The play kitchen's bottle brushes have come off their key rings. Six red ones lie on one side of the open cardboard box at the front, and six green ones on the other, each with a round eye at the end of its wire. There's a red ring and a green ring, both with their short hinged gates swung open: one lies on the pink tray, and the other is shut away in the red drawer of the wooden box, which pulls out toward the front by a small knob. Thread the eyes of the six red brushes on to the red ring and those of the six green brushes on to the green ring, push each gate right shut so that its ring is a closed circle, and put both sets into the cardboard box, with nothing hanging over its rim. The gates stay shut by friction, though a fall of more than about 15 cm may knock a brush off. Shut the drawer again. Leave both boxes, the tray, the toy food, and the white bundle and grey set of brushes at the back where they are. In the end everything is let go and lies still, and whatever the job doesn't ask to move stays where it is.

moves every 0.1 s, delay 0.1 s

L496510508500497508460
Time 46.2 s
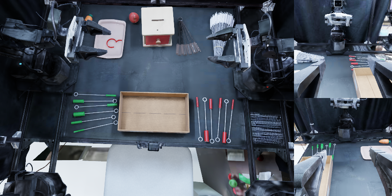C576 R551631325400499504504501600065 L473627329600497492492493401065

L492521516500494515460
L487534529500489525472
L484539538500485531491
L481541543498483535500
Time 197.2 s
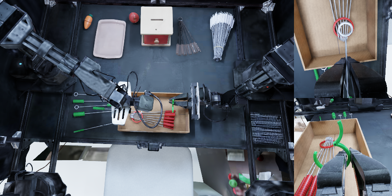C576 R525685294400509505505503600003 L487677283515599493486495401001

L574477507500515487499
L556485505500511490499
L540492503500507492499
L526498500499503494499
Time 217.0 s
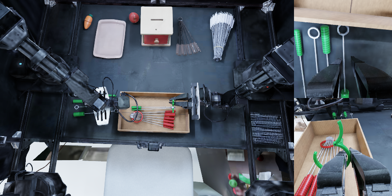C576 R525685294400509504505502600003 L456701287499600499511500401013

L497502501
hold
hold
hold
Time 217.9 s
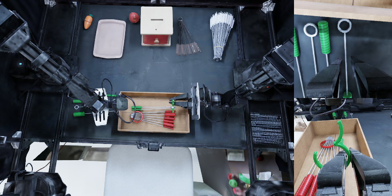C576 R525685294400509504505502600003 L454705287498600500509501400013

L501510500
L501506500
L500503501
hold
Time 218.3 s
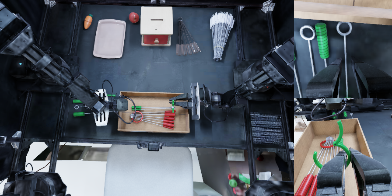C576 R525685294400509504505502600003 L454708287498600500508500400013

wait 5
L501501500
hold
L501500500499499499486
L501500500499499499486
L501501501500499500495
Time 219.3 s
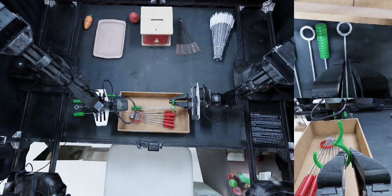C576 R525685294400509504505502600003 L454708287499600500508500400003

hold
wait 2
L499487500500499499499
L498473500
L497453499500500498499
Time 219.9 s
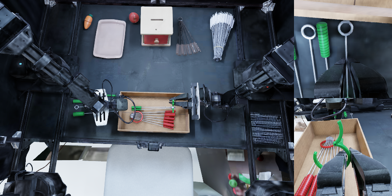C576 R525685294400509504505502600003 L453707287498600501509501400002

L499439497499500496499
L515436495498500493499
L529438495497500492499
L553453496497501490499
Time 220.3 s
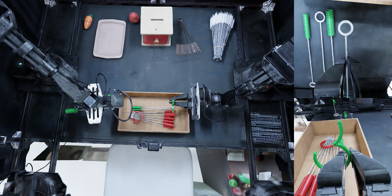C576 R525685294400509504505502600003 L453689287500600501508501400002

L571466498497502489499
L581476499498504488499
L582480499498505488499
L583480498499506487499
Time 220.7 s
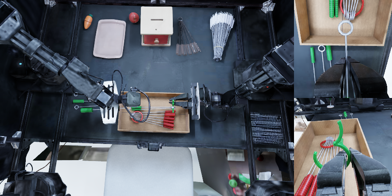C576 R525685294400509504505502600003 L478679285512599498501498400002

L584479498500507487499
L578479499501507488499
L573480500501507488499
L554487500500505490499
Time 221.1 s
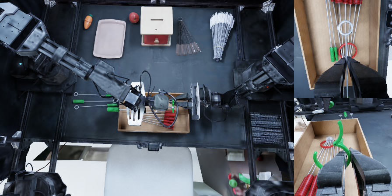C576 R525685294400509504505502600003 L501676283522598497492499400002

L538493502500503493499
L526498501499501495499
L520500501499500495499
L516502502499500496499
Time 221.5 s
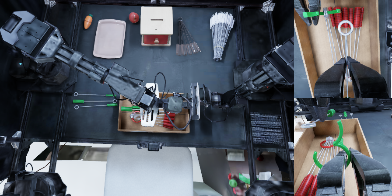C576 R525685294400509504505502600003 L511678282526597497488500401002

L515503502499500496499
L514502503499499496499
L513501502499499496499
L511497503499499496499
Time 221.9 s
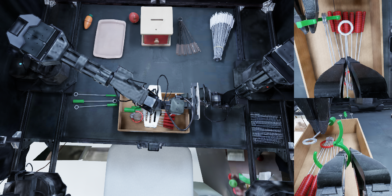C576 R525685294400509504505502600003 L514683282527596497488500401002

L509493503499499497499
L507492503
L507491503499499497499
L507489503499499497499
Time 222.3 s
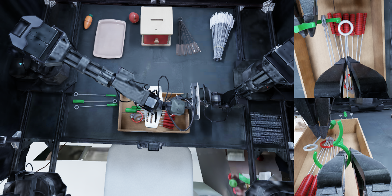C576 R525685294400509504505502600003 L514684282527596497488500401002

L507489503499499497499
L506490503
L504490501
L503492499
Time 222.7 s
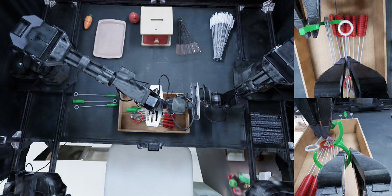C576 R525685294400509504505502600003 L515684283527596497489500401002

L502492499
L502493499
L501496499
L500498500
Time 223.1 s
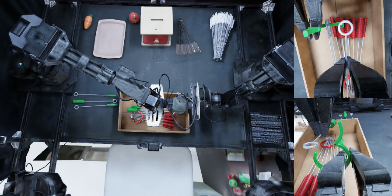C576 R525685294400509504505502600003 L516682283529596496489499401002

hold
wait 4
L500501501500498500499
L501501503499496500499
L502505503499497500499
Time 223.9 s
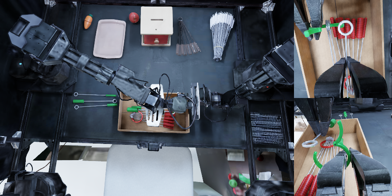C576 R525685294400509504505502600003 L516682283529596496490499401002

L502509503
L501513502500498502499
L499515501500498503499
L499519501501498503499
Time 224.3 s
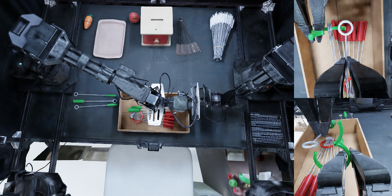C576 R525685294400509504505502600003 L517682283531595495490498400002

L500521500501499503499
L501523501501498503499
L501524502500498503499
L501518502500498502499
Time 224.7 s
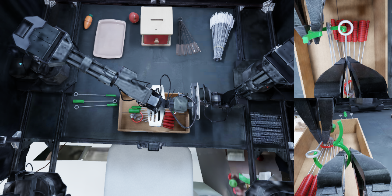C576 R525685294400509504505502600003 L518686283529596496491498400002

L500515502
L498513502501498503499
L498512502
L499511502
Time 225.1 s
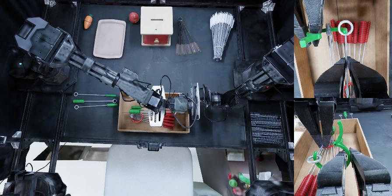C576 R525685294400509504505502600003 L518687283529596496492498400002

L499511502
L499507501
L499504501
hold
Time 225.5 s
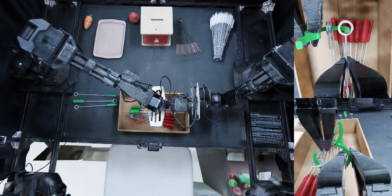C576 R525685294400509504505502600003 L518689283527596497493499400002

hold
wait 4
L500500500500500500514
L500500499500501500513
L500500499500501500509
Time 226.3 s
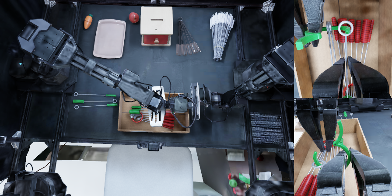C576 R525685294400509504505503600003 L518690284527596497493499400008

hold
hold
hold
L492490500
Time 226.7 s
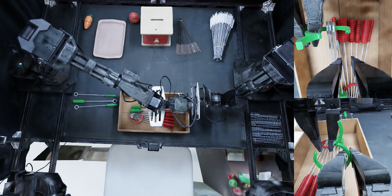C576 R525685294400509504505503600003 L518690284527596497493499400013

L484480500500502500500
L465477501504518501500
L449477501508533502500
L438488499511547503500
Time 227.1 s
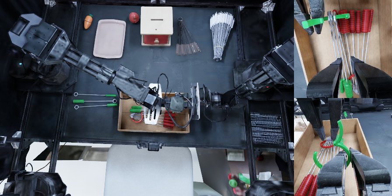C576 R525685294400509504505503600003 L512685286526597497480503402013

L433497499512553504500
L432503501512556505500
L433505502512557505500
L434506502510557505500
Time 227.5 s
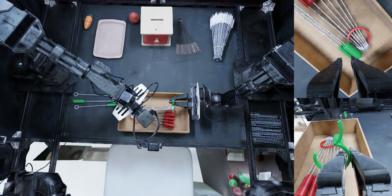C576 R525685294400509504505503600003 L487684287519598497417515446013

L434507502509557505500
L435509503509557506500
L435512503508557506500
L436516503507557506500
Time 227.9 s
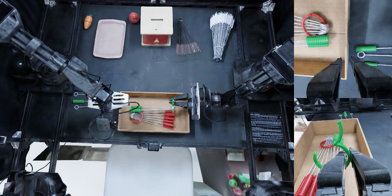C576 R525685294400509504505503600003 L469685289514599497401514509013

L437518504507557506500
L438521505506558506500
L439522505506558506500
L441524506505557507500
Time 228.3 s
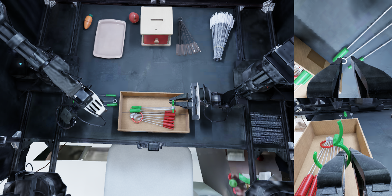C576 R525685294400509504505503600003 L447691291507600497442506581013

L442525506505557507500
L457527506504539506500
L471529506503522504500
L484522506502508503500
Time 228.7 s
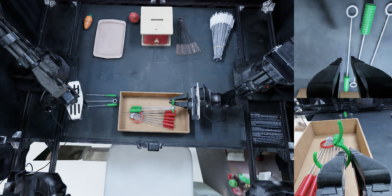C576 R525685294400509504505503600003 L434697292503600498489503599013

L488514505503503503500
L490510506503501504500
L490509506503501504500
L491508506503501504500
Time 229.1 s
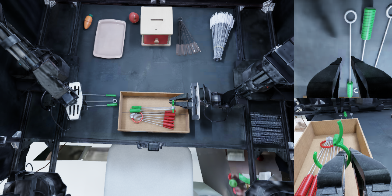C576 R525685294400509504505503600003 L433699292503600497494503600013

L491508507503500503500
L493506505502500503500
L495503503
L497502501
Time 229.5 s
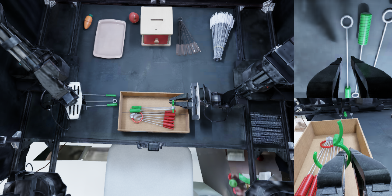C576 R525685294400509504505503600003 L431701293500600499494501600013

L498501501
hold
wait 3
L501505500
L501509501
